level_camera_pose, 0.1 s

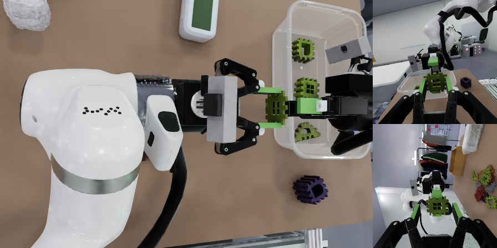R 348 475 78, -100 -1 -3, -1 100 8, 74. L 327 478 76, 100 1 3, 3 8 -100, 47. Camera 721, 36 93 9, 93 -36 0
R587619270400499497499600508074 L582619269600501503503508400047

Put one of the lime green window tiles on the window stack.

R586619270400500497499600508074 L582619269600500503503508400007
